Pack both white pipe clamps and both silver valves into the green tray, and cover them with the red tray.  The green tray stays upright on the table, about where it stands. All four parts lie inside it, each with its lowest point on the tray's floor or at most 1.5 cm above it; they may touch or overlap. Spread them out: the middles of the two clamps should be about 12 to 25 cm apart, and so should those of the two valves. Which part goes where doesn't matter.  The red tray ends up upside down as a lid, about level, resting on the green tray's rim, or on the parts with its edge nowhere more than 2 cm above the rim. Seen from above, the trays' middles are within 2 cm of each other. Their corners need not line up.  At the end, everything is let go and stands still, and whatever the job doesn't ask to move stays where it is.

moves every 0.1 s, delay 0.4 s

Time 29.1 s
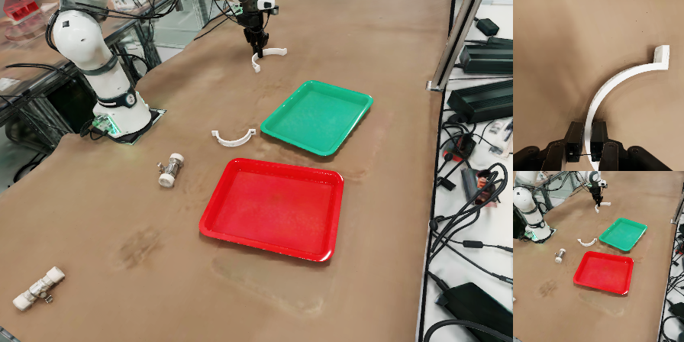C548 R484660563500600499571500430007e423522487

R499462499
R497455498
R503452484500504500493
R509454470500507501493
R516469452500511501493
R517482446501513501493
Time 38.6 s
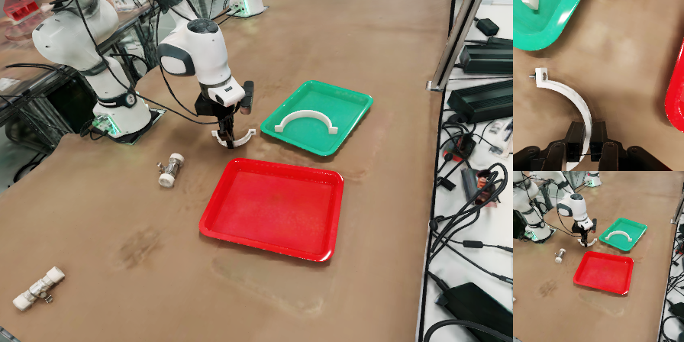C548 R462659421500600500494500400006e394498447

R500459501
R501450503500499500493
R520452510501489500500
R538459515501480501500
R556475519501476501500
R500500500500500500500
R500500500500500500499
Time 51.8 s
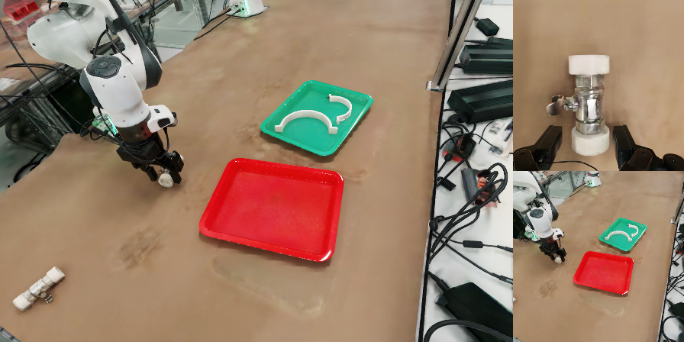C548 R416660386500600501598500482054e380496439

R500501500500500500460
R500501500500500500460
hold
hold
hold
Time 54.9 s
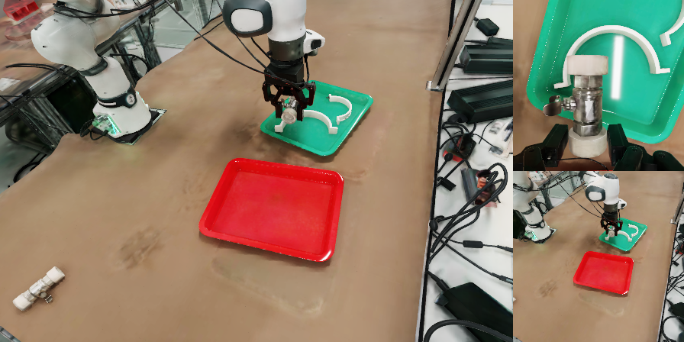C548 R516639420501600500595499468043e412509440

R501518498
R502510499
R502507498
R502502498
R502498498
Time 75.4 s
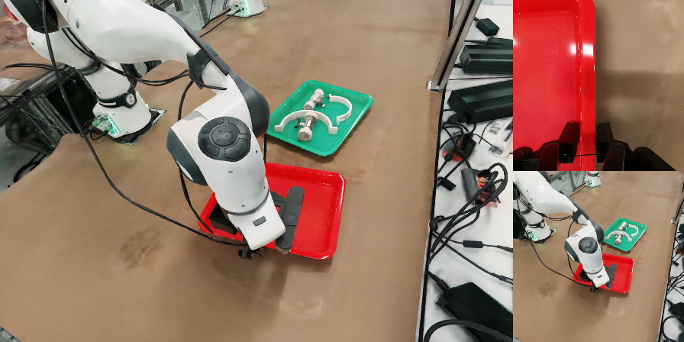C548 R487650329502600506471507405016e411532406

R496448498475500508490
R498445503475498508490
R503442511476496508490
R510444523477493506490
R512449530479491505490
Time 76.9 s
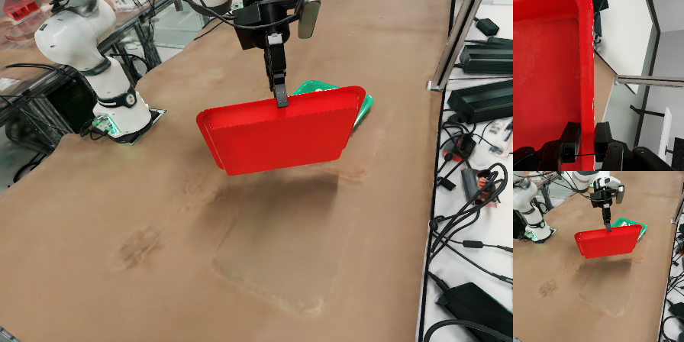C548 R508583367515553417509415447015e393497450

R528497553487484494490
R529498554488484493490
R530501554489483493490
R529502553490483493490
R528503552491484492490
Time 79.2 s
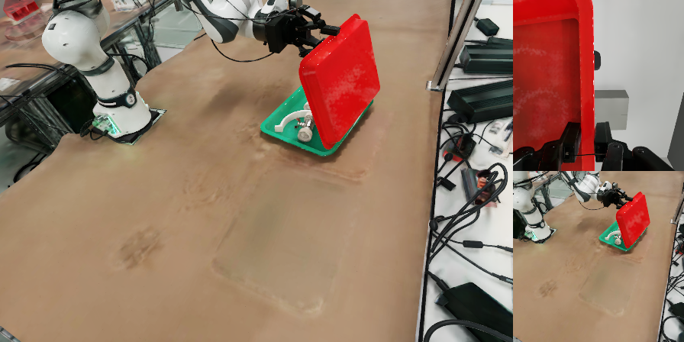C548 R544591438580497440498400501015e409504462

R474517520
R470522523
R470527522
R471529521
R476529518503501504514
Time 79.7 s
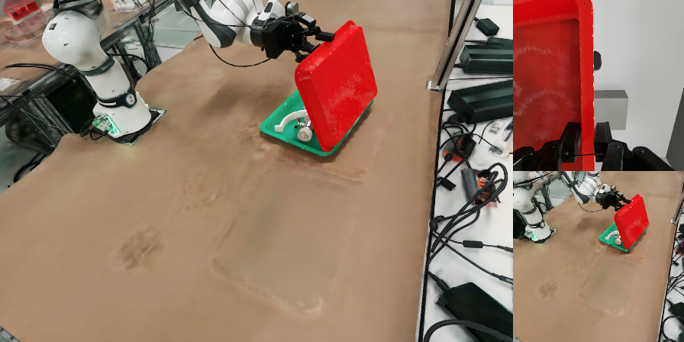C548 R538597442580496440497400502014e411505463

R479528516505501507506
R484524511509501511519
R485524509510500513514
R488526507511500514521
R490527505511500514515
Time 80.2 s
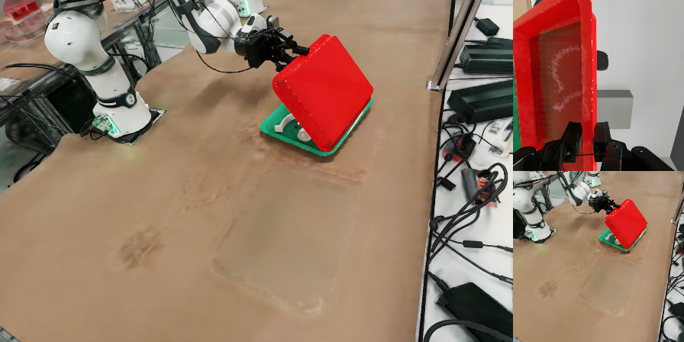C548 R525611453580503440502400498018e412506467

R492533505511501515519
R495532504511501514512
R498534503510500513519
R498536501509500513514
R499532500508500511509
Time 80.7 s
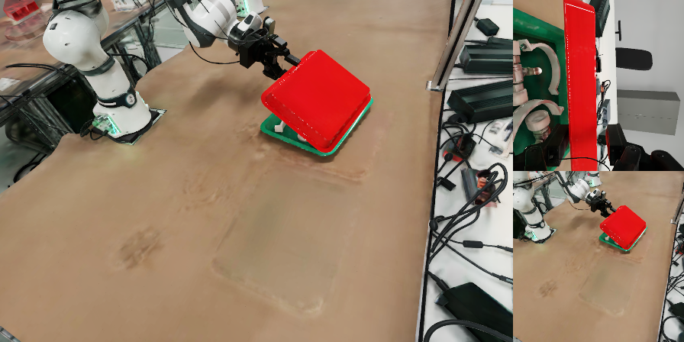C548 R518626457575534443527406479043e408503464

R499526503507500509500
R493519506508500510500
R488514509509501512500
R488508509507500509500
R488508509504500506500
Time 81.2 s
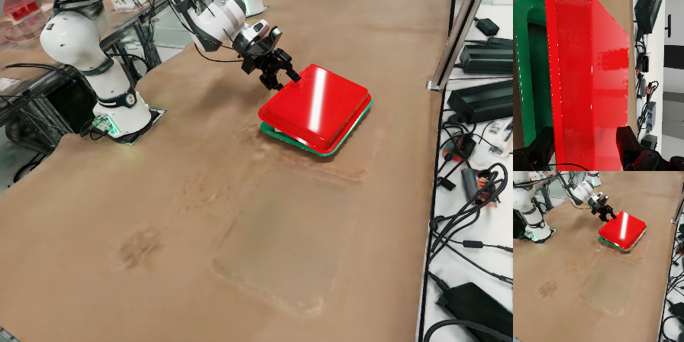C548 R517642458566557451546418466063e411505461

R486506510502501503500
R487501510
R492498506
R496500502
R500501499
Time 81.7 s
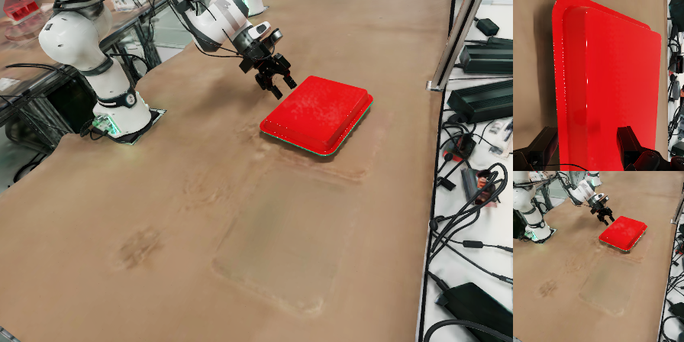C548 R511647463556570457556429457063e411505459

hold
R499502500
R499502501
hold
hold
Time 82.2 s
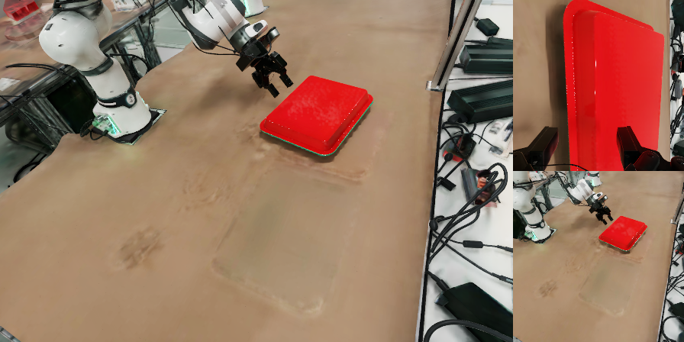C548 R510646464557570457556429458063e410504460

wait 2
R497492502
R494483505
R488470508
R484465510
R484465509
R485467509
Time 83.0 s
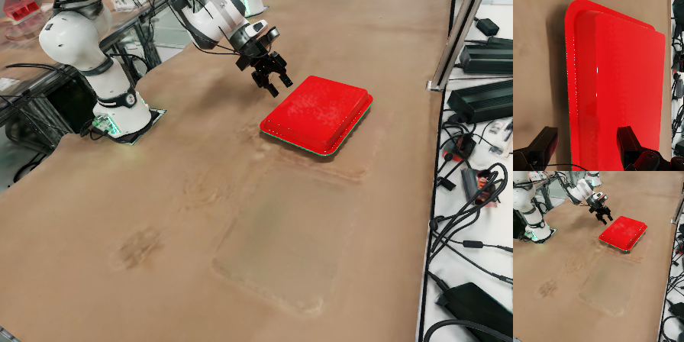C548 R509644465556571457556429457063e406502461

R488475506
R490481505
R495492501
R497498500
R499501499
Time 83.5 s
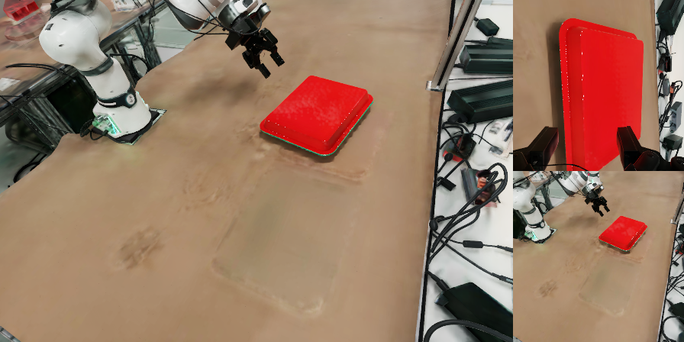C548 R502626470557570457556429457063e392496463

hold
hold
hold
hold
hold
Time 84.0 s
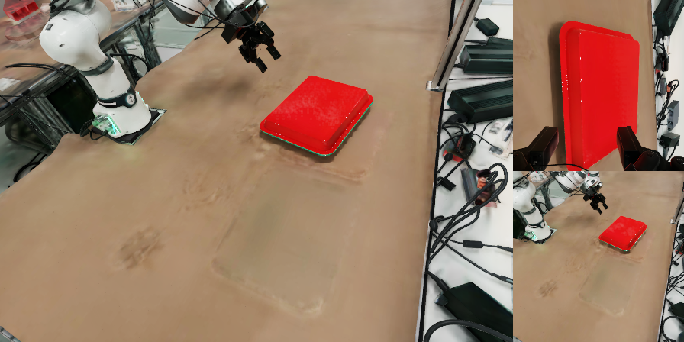C548 R501624471556570457556429457063e387494464

hold
hold
hold
hold
hold
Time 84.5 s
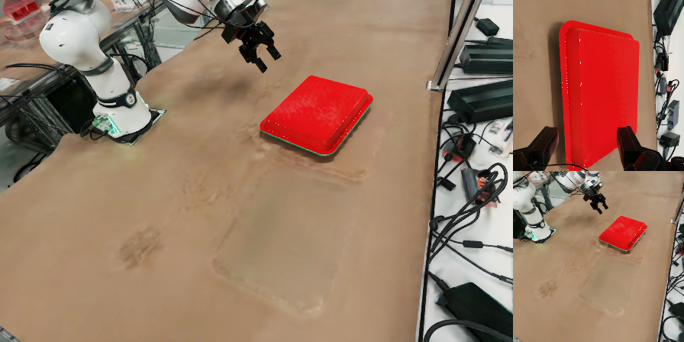C548 R501624471556570457556429457063e387494464

hold
hold
hold
hold
hold
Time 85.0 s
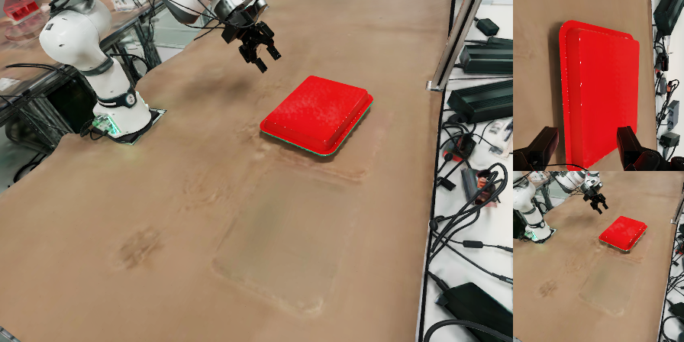C548 R501624471556570457556429457063e387494464

done
